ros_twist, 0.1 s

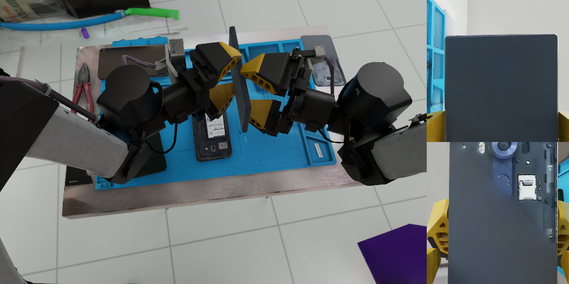R 341 -12 139, 31 95 -1, -2 -1 -100, 93. L 374 12 136, 56 -83 -2, 3 0 100, 80. Camera 66 31 556, 40 2 -92, 3 -100 -1

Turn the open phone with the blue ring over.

right_twist: {linear: {x: 0.000, y: 0.000, z: 0.000}, angular: {x: 0.00, y: 0.00, z: 0.00}}
right_gripper: {position: 0.094}
left_twist: {linear: {x: 0.000, y: 0.000, z: 0.000}, angular: {x: 0.00, y: 0.00, z: 0.00}}
left_gripper: {position: 0.040}
